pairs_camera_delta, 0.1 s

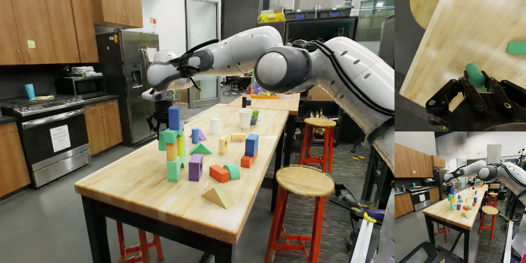R -144 24 988, -7 94 33, 99 3 13, 34. Camera 424, -1 -95 -30

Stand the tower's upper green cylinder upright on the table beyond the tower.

position x=+0 y=+26 z=+13 rotation rx=+0.0 ry=-2.1 rz=-3.2 grip=-34
